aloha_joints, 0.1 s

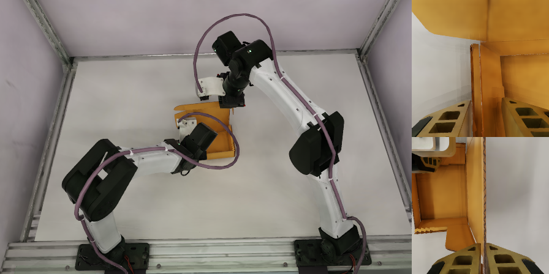R joints 33 130 136 -80 -8 -63, 401 -16 175, 15 27 -95, 98 9 18, 1. L joints -43 103 53 -11 -28 -41, 334 92 32, 63 5 -78, 8 -100 0, 23. Camera -141 21 943, 49 2 -87, -1 -100 -3
[-0.758, 1.795, 0.927, -0.201, -0.494, -0.718, 0.24, 0.578, 2.268, 2.368, -1.388, -0.146, -1.101, 0.01]

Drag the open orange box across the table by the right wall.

[-0.758, 1.790, 0.920, -0.192, -0.499, -0.716, 0.19, 0.578, 2.268, 2.368, -1.388, -0.146, -1.101, 0.00]
